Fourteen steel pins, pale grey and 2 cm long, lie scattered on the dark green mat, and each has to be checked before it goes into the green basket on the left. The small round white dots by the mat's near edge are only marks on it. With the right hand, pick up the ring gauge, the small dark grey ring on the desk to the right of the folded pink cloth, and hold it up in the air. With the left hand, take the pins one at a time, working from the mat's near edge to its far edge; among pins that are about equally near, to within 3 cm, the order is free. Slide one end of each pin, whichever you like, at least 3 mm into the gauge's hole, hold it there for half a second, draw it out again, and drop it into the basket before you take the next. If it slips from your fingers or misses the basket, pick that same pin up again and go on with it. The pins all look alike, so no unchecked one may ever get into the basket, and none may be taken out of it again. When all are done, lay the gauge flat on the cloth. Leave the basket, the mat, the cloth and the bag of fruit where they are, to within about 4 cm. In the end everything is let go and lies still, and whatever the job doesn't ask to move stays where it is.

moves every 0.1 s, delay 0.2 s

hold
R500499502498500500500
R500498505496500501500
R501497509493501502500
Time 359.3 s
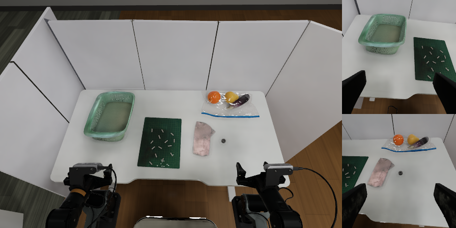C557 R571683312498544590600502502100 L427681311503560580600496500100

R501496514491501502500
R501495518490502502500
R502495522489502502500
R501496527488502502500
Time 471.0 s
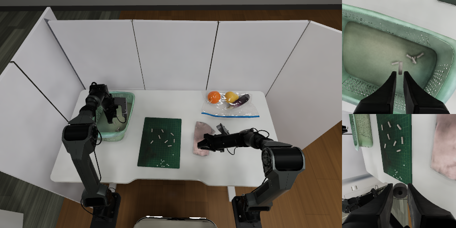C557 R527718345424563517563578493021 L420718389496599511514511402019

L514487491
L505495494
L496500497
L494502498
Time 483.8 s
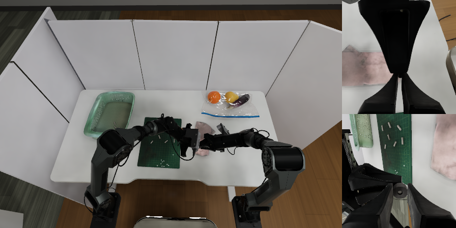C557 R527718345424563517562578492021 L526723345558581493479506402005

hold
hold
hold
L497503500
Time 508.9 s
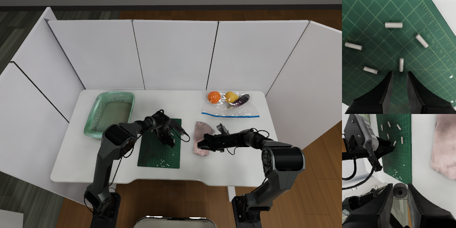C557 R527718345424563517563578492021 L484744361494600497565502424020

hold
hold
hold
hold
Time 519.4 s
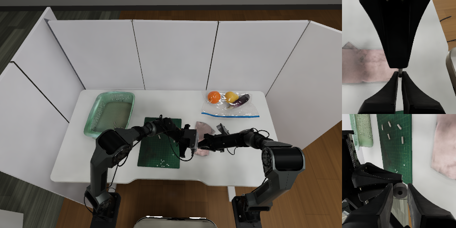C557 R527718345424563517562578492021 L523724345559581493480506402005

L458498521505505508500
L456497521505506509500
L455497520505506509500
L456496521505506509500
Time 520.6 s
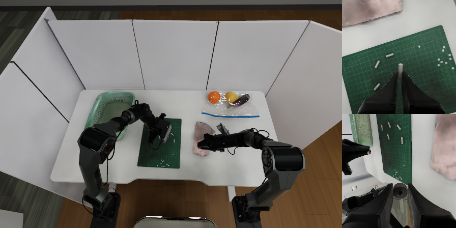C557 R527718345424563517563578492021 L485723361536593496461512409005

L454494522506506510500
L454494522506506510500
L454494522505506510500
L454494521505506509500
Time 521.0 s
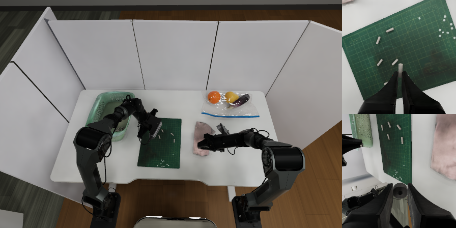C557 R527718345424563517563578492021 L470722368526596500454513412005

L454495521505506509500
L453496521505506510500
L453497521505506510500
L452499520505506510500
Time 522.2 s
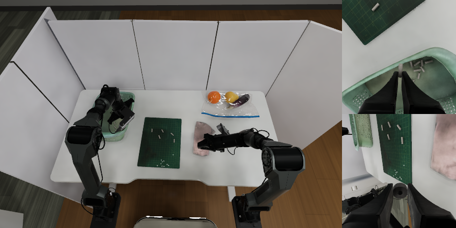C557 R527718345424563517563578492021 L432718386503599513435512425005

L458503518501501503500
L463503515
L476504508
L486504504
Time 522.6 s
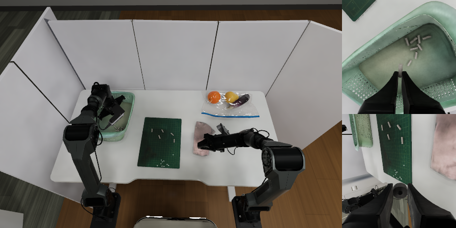C557 R527718345424563517563578492021 L419718392499599517433512427005

L499499499499500501516
L507493497499500501516
L519486494500500501509
L527479491
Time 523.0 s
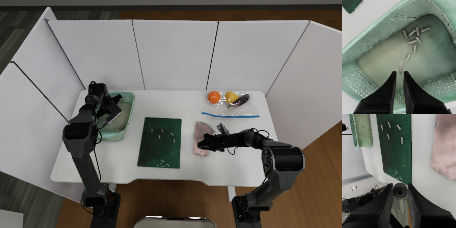C557 R527718345424563517563578492021 L417719394499599517432511427015

L518484493
L505493495
L496500498
L493501499
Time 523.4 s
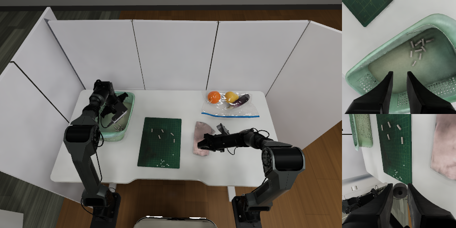C557 R527718345424563517563578492021 L426713392500598518432513428019

L493501499
L495501499
L496501500
L497501500
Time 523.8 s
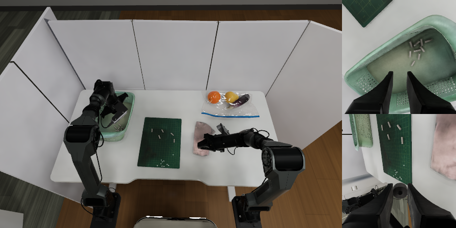C557 R527718345424563517563578492021 L425713391499598517432512428019

L498501500
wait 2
L505503501500502500500
L522509503499507500500
L546519505498515500500
L574529504496524501500
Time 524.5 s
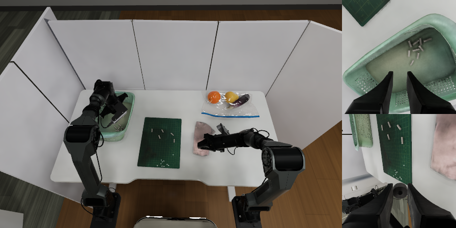C557 R527718345424563517563578492021 L425713391498599517432511428019

L596536499496531501500
L609541490496536501500
L614544479496538501500
L611544468496538501500
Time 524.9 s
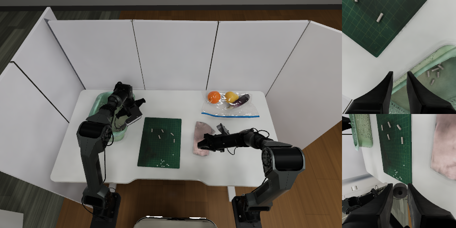C557 R527718345424563517563578492021 L448723390500599511416506446019

L603542460497536501500
L588538457497532501500
L569530462498525500500
L546520474499517500500
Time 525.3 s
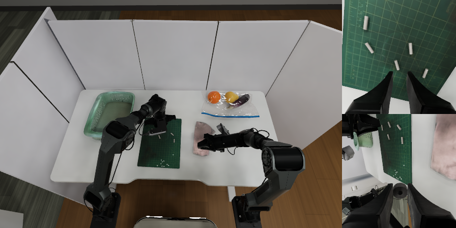C557 R527718345424563517563578492021 L483738379501600504401502485019

L525509487501509499500
L512503496501504498500
L506500501501502498500
L504500500
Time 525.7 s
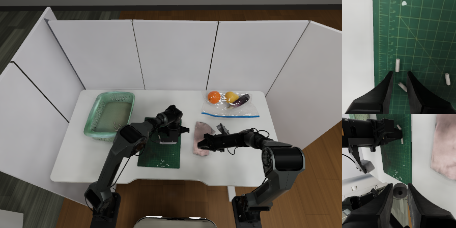C557 R527718345424563517563578492021 L496744370500600502400500502019

L504500500
L504500500
L504500500
L503500499
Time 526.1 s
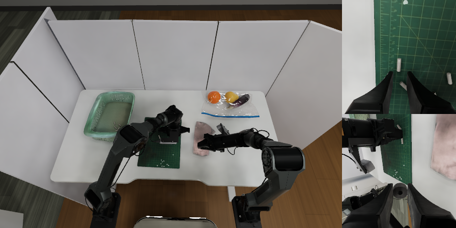C557 R527718345424563517563578492021 L496744371501600503400501503019

L503500499
L502500499
L502500499
hold
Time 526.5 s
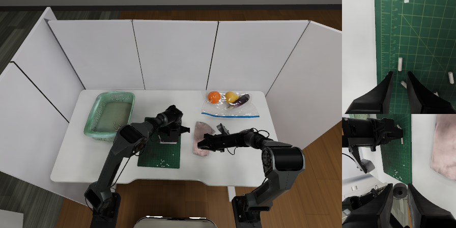C557 R527718345424563517563578492021 L497744371501600503400501503019

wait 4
L499502498
L498505496
L498505496
L498506496
L498507497
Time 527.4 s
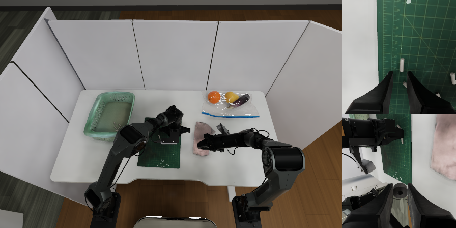C557 R527718345424563517563578492021 L498745371502600503400502504019

L498506497
L497505497
L497504497
L497504497
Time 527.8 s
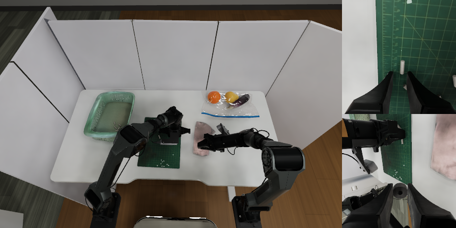C557 R527718345424563517563578492021 L498746370503600504400502504019

L497504497
L497504497
L498503498
L499501499
hold
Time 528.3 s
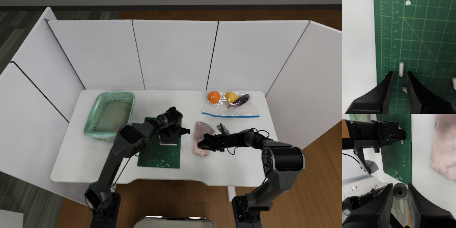C557 R527718345424563517563578492021 L497747370502600503400502504019

hold
L499500499500501501494
L499501499500501501494
L499500500500500500490
L499500500500500500492
L499500500500500501494
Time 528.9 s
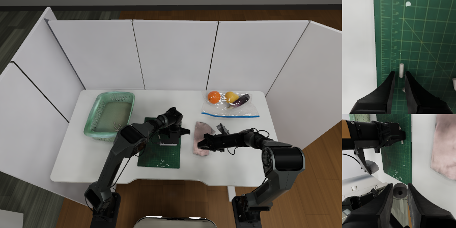C557 R527718345424563517563578492021 L497747370502600503400502504012

L498501500500500501495
hold
hold
L498500500500500500504
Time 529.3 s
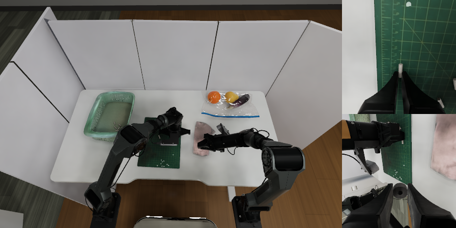C557 R527718345424563517563578492021 L498747369502600503400502504005

L500490499498497498500
L500480498497494496500
L503475495495489492500
L508471493494484488500
L513475489493481486500
L515479486492480486500
L517483485492480486500
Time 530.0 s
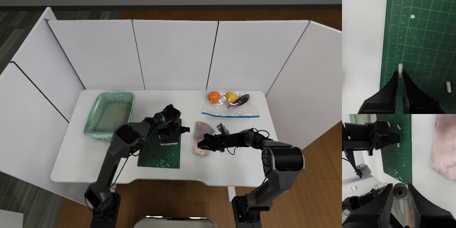C557 R527718345424563517563578492021 L498742367508600498401508493005

L519484486493479485500
L520484487494479484500
L520484488494479484500
L521484489494479484500
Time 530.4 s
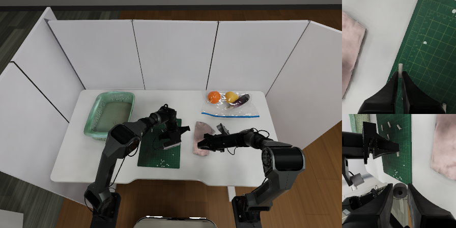C557 R527718345424563517563578492021 L502739359521597490406518472005

L520483490494479485500
L521482490494479485500
L521482491494479485500
L522481493494479485500
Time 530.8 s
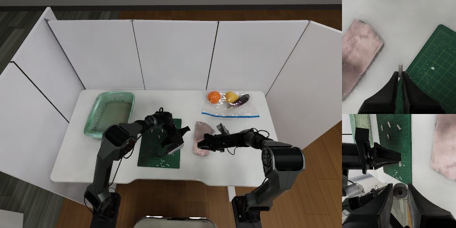C557 R527718345424563517563578492021 L507736353537592488417527451005

L524480494493479485500
L524479497494480485500
L524479498495482486500
L522479501498488490500
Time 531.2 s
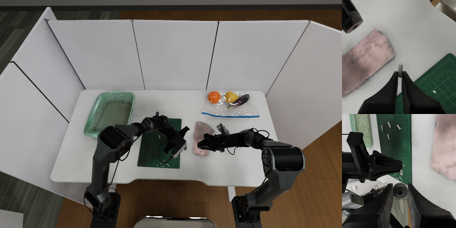C557 R527718345424563517563578492021 L513733348553584490436531429005

L521479502500493494500
L518480502501496496500
L517480504502497497500
L513483506503498497500
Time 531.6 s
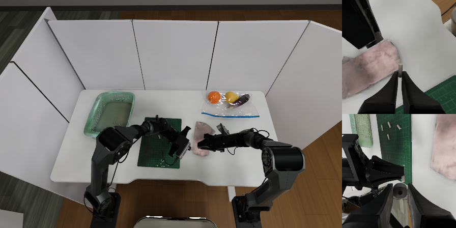C557 R527718345424563517563578492021 L518730346558581491445532423005

L509485507503499497500
L507487507503499498500
L506488506503499498500
L506488505502499498500
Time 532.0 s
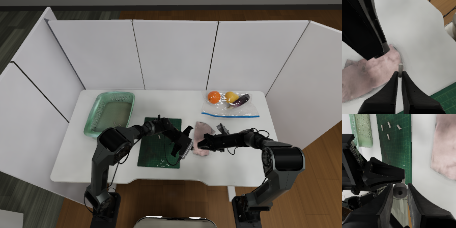C557 R527718345424563517563578492021 L520729346559580492446532422005

L506489505502499497500
L505490504502499498500
L503493503
L502496502
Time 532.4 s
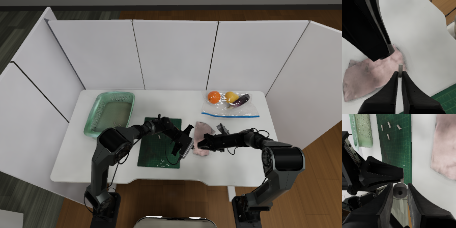C557 R527718345424563517563578492021 L521727347559580493446533423005

hold
hold
hold
L504497499
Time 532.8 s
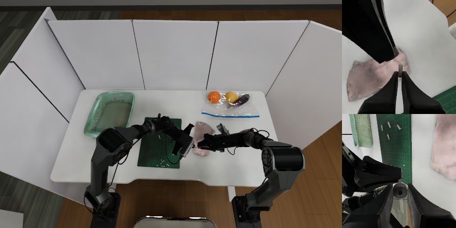C557 R527718345424563517563578492021 L522726347560580494447534423005

L508494498
L509494498
L507495498
L505496499
L504497498
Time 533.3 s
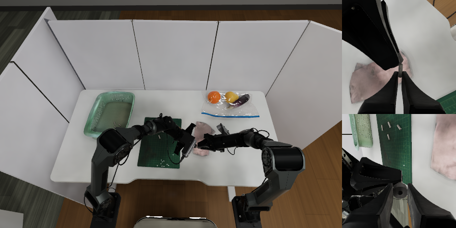C557 R527718345424563517563578492021 L524724347561579495447535422005

L504497498
L504497498
L505497498
L505498499
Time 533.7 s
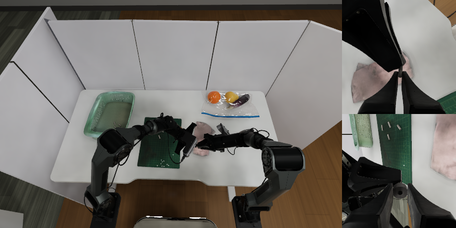C557 R527718345424563517563578492021 L525724348560580495447535422005

L505498499
L503499500
L503499501
L503499502
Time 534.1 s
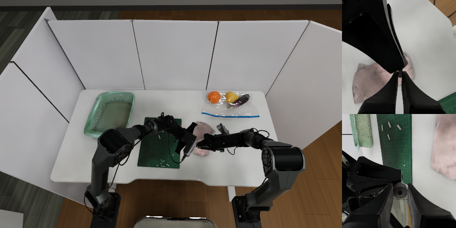C557 R527718345424563517562578492021 L525723348560580495447535423005

L503499502497498499500
L502499501495495499500
L501499500490489500500
L500500498486484501500
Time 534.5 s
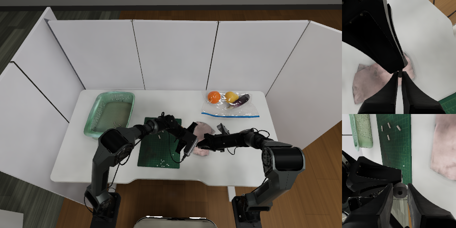C557 R527718345424563518563578492021 L526723348559580495447534423005

L500500496483480501500
L500500495483479501500
L500499493483478501500
L499499491482479502500
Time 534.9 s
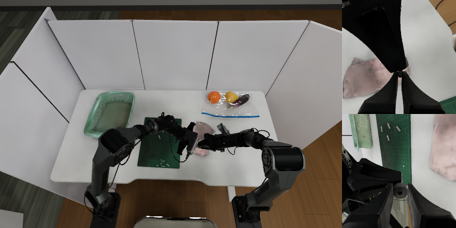C557 R527718346424563518563577492021 L526723347559581494460522411005

L499500493487486501500
L499500495493492500500
L499501496497497500500
L499501497
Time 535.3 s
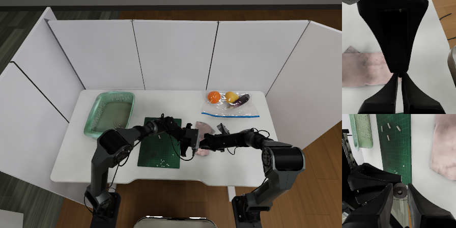C557 R527718346424563518563578492021 L526723345559581493478508403005

L499501497
L499501497
L499501497
L499501498
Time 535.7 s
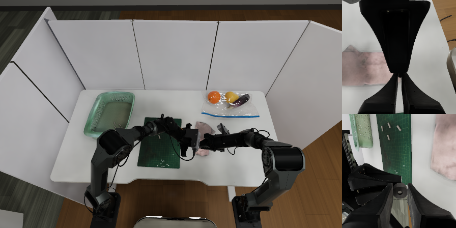C557 R527718345424563517562578492021 L526723345559581494480507402005

L500501498
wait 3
L496504499
L493506500
L481511504501502502500
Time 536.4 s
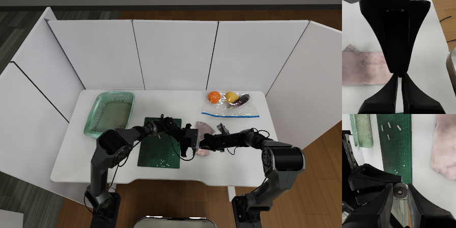C557 R527718345424563517562578492021 L526723345559580493481506402005

L471516508502503503500
L462512512503504505500
L458504516504505507500
L457497519505506508500
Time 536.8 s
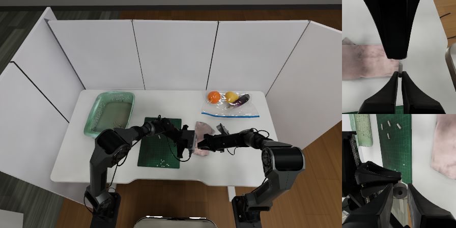C557 R527718345424563517563578493021 L520726345557582492479506402005

L455496519506507509500
L454497519505507509500
L454496520505507509500
L455496520506507509500
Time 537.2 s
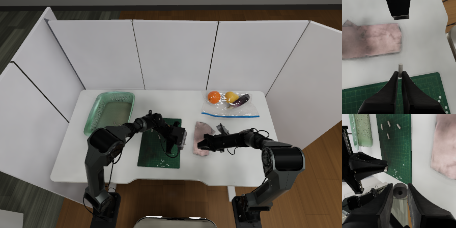C557 R527718345424563517563577493021 L507726350550586493473508404005

L455495521506508509500
L456494522507508509500
L455494522506508509500
L455494521506507509500
